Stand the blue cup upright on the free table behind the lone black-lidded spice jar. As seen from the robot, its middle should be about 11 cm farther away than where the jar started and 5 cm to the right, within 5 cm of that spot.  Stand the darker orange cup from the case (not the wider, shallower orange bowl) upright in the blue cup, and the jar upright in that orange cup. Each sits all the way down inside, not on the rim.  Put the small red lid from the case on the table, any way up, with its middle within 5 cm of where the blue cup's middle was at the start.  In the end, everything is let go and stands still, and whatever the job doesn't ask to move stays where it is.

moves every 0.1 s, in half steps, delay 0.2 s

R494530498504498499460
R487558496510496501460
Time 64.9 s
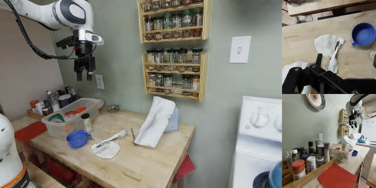C521 R429547424491595469425514565088e379468341

R487560496510496501460
R480572492514494502461
R475576493518494501471
R471586491522492502480
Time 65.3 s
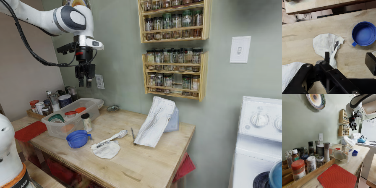C521 R429554424492595470424514564060e378468340

R476564491520494502489
R474566488520494502500
R474570490522494502500
R472582489524494503500
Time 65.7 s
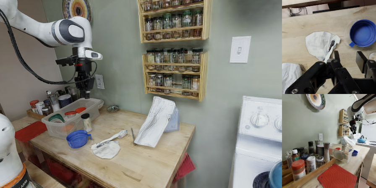C521 R426566423492597476422509562035e377468337

R478562491518494501500
R478566491518494501500
R477568493520494502500
R473580494522494502500
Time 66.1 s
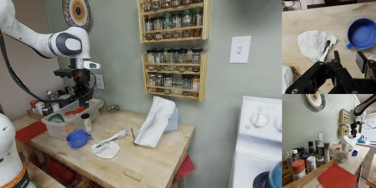C521 R424577422493598482421505561035e375469334

R477562493518494503500
R477566493518494503500
R478568496520494502500
R478576498522494502500
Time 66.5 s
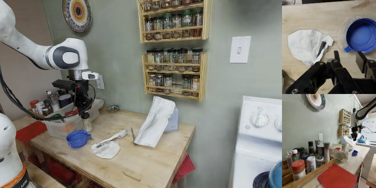C521 R421588421492599489419501559035e375469333

R480562496518496503500
R482556497516496503500
R485548500514496502500
R489546503514496502500
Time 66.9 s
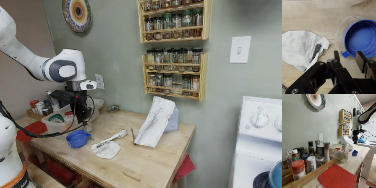C521 R418598420492600496418496557035e376469333

R489542503512496502500
R493536504510496503500
R494526505510498503500
R496522505508498502500
